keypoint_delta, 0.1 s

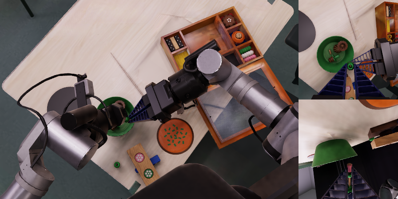R -52 1030 226, -77 51 -39, 31 -23 -92, 10. L -87 975 231, 28 85 44, 88 -41 23, 17. Camera 1105, 0 96 27, 100 0 0

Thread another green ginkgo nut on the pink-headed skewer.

R496495500500492490494497508 L497497496485509492515495500
